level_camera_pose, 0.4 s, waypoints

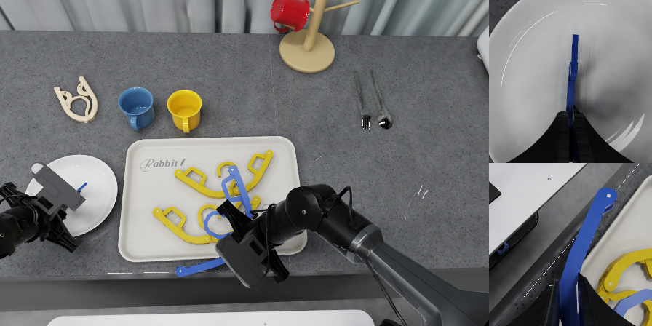R 11 676 157, -53 84 -15, -66 -30 69, 12. L -324 704 252, 1 83 55, 76 36 -55, 5. Camera 745, 5 89 46, 100 -6 0
R503669289447584485434470569012 L419676313501583555576536445005

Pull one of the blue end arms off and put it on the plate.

R503669289447584486435470570000 L417677316496579561573544448000
